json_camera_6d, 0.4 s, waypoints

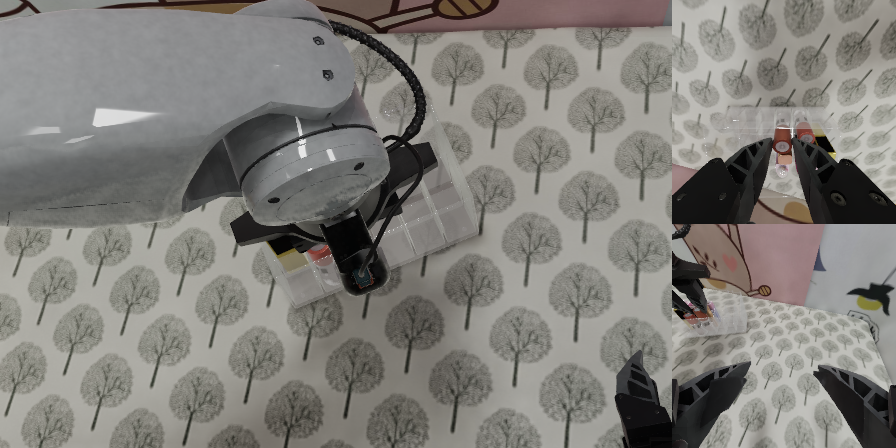R 236 88 564, 4 -45 89, 96 -21 -16, 79. L 11 0 714, 13 23 96, -93 37 4, 21. Camera 713, -21 -44 -87
{"right": {"position": [0.236, 0.088, 0.564], "rotation": [-0.261, -0.865, -0.428, 0.965, -0.214, -0.155], "gripper": 0.079}, "left": {"position": [0.011, 0.000, 0.714], "rotation": [0.349, 0.898, -0.266, -0.928, 0.372, 0.038], "gripper": 0.021}}

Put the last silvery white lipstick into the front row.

{"right": {"position": [0.236, 0.088, 0.564], "rotation": [-0.261, -0.865, -0.428, 0.965, -0.214, -0.155], "gripper": 0.079}, "left": {"position": [0.014, 0.005, 0.726], "rotation": [0.356, 0.896, -0.266, -0.925, 0.378, 0.034], "gripper": 0.014}}
